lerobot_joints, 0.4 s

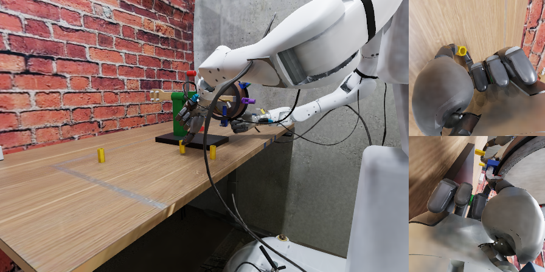R joints -66 -41 -29 -96 35 16 10, 459 -46 99, -1 100 -4, -88 1 47, 0, tips -54 -159 221, -55 -164 221, -30 -140 134, -6 -137 139, 10 -146 127. L joints 48 52 26 -116 88 -30 -24, 511 195 43, 42 48 -77, 74 -67 -1, 15, tips -55 158 215, -56 184 217, -28 153 120, -7 157 116, 12 161 110. Camera 28 820 242, 52 -83 -22, -85 -53 0
{"right_j1.pos": -65.7, "right_j2.pos": -40.6, "right_j3.pos": -28.9, "right_j4.pos": -96.5, "right_j5.pos": 34.8, "right_j6.pos": 16.5, "right_j7.pos": 10.3, "right_grip.pos": 0, "right_thumb_x.pos": -53.9, "right_thumb_y.pos": -159.4, "right_thumb_z.pos": 221.2, "right_index_x.pos": -55.5, "right_index_y.pos": -163.7, "right_index_z.pos": 221.0, "right_middle_x.pos": -29.6, "right_middle_y.pos": -139.7, "right_middle_z.pos": 134.4, "right_ring_x.pos": -6.0, "right_ring_y.pos": -137.0, "right_ring_z.pos": 139.4, "right_little_x.pos": 9.6, "right_little_y.pos": -146.5, "right_little_z.pos": 127.1, "left_j1.pos": 48.5, "left_j2.pos": 51.9, "left_j3.pos": 26.1, "left_j4.pos": -116.5, "left_j5.pos": 88.5, "left_j6.pos": -30.2, "left_j7.pos": -23.9, "left_grip.pos": 16, "left_thumb_x.pos": -55.4, "left_thumb_y.pos": 158.3, "left_thumb_z.pos": 215.3, "left_index_x.pos": -55.6, "left_index_y.pos": 183.7, "left_index_z.pos": 216.9, "left_middle_x.pos": -28.0, "left_middle_y.pos": 153.2, "left_middle_z.pos": 119.8, "left_ring_x.pos": -7.5, "left_ring_y.pos": 157.1, "left_ring_z.pos": 116.2, "left_little_x.pos": 11.9, "left_little_y.pos": 161.2, "left_little_z.pos": 110.0}

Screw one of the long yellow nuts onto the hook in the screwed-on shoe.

{"right_j1.pos": -65.7, "right_j2.pos": -40.6, "right_j3.pos": -28.9, "right_j4.pos": -96.5, "right_j5.pos": 34.8, "right_j6.pos": 16.5, "right_j7.pos": 10.3, "right_grip.pos": 0, "right_thumb_x.pos": -54.0, "right_thumb_y.pos": -159.3, "right_thumb_z.pos": 221.3, "right_index_x.pos": -55.4, "right_index_y.pos": -163.6, "right_index_z.pos": 221.0, "right_middle_x.pos": -29.6, "right_middle_y.pos": -139.8, "right_middle_z.pos": 134.2, "right_ring_x.pos": -6.0, "right_ring_y.pos": -137.0, "right_ring_z.pos": 139.4, "right_little_x.pos": 9.6, "right_little_y.pos": -146.5, "right_little_z.pos": 127.1, "left_j1.pos": 46.1, "left_j2.pos": 51.6, "left_j3.pos": 19.9, "left_j4.pos": -119.1, "left_j5.pos": 71.7, "left_j6.pos": -31.8, "left_j7.pos": -34.7, "left_grip.pos": 0, "left_thumb_x.pos": -55.5, "left_thumb_y.pos": 158.1, "left_thumb_z.pos": 215.4, "left_index_x.pos": -55.5, "left_index_y.pos": 183.5, "left_index_z.pos": 216.8, "left_middle_x.pos": -28.0, "left_middle_y.pos": 153.3, "left_middle_z.pos": 119.7, "left_ring_x.pos": -7.5, "left_ring_y.pos": 157.0, "left_ring_z.pos": 116.3, "left_little_x.pos": 11.9, "left_little_y.pos": 161.2, "left_little_z.pos": 110.0}
